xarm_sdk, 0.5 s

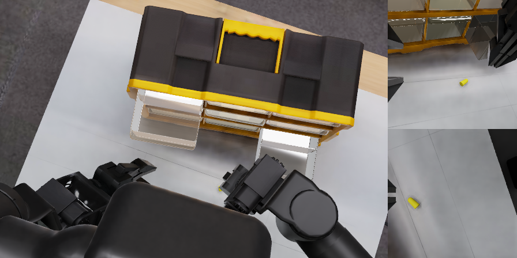R 191 -66 124, -3 9 -100, 35 93 7, 5. L 160 115 167, 48 -42 -77, -83 5 -55, 33. Camera 110 -4 1248, 15 5 -99, 33 -94 0
right.set_servo_cartesian([191.2, -66.0, 123.9, 176.0, -3.6, 159.6])
right.set_gripper_position(39)
left.set_servo_cartesian([160.0, 115.5, 166.5, -144.3, -18.8, -106.8])
left.set_gripper_position(262)

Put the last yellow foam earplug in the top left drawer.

right.set_servo_cartesian([228.8, -114.7, 152.2, 174.4, 4.8, 175.1])
right.set_gripper_position(28)
left.set_servo_cartesian([171.5, 61.4, 126.4, -157.2, -28.2, -90.2])
left.set_gripper_position(258)
